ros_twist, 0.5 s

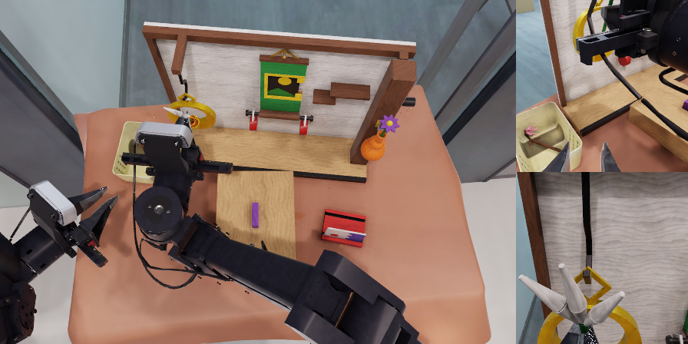R 458 108 205, 99 -14 0, -14 -99 0, 4. L 349 241 156, 72 -66 -21, -67 -74 0, 18. Camera 126 -3 813, 37 0 -93, -3 -100 -1

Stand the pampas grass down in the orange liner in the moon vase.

right_twist: {linear: {x: 0.003, y: 0.000, z: -0.007}, angular: {x: 0.00, y: -0.01, z: 0.00}}
right_gripper: {position: 0.019}
left_twist: {linear: {x: 0.000, y: 0.000, z: 0.000}, angular: {x: 0.00, y: 0.00, z: 0.00}}
left_gripper: {position: 0.019}
